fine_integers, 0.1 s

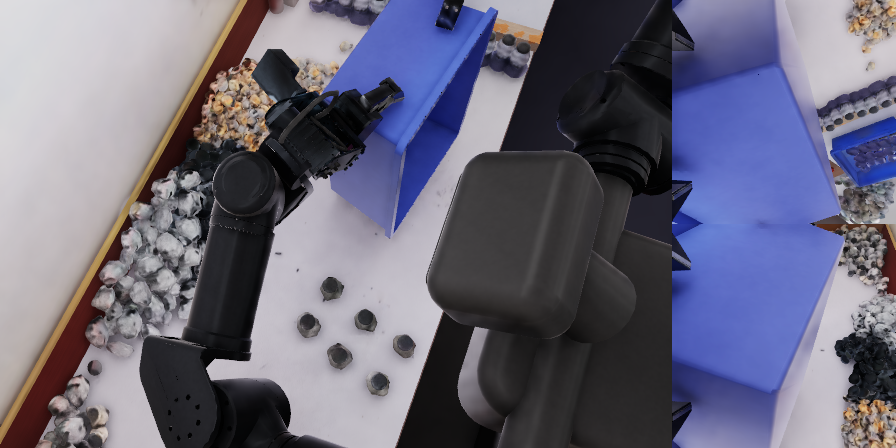R 247 -436 401, 3 66 -75, 16 -75 -65, 92. L 284 -250 395, -24 -69 -69, -40 -57 71, 92. Camera 166 212 1195, 13 -33 -93, -93 -37 0
24736,-43561,40096,-24171,-1850,-1129,9200,28413,-24977,39513,22479,-6026,-719,9209

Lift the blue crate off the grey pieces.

25092,-40753,38445,-22999,-1464,117,8498,27962,-24418,38535,22505,-5622,-2172,8544
